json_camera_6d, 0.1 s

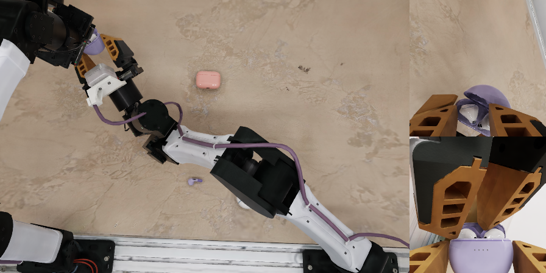R -215 -175 680, -51 -84 -17, 85 -47 -24, 49. L -234 -180 658, -2 -18 98, 47 -87 -15, 21. Camera 802, 1 -31 -95
{"right": {"position": [-0.215, -0.175, 0.680], "rotation": [-0.120, 0.271, -0.955, 0.850, -0.469, -0.239], "gripper": 0.049}, "left": {"position": [-0.234, -0.180, 0.658], "rotation": [-0.884, -0.458, -0.099, 0.468, -0.871, -0.151], "gripper": 0.021}}

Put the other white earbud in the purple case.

{"right": {"position": [-0.215, -0.175, 0.680], "rotation": [-0.120, 0.271, -0.955, 0.850, -0.469, -0.239], "gripper": 0.042}, "left": {"position": [-0.236, -0.176, 0.654], "rotation": [-0.880, -0.467, -0.090, 0.475, -0.869, -0.139], "gripper": 0.030}}
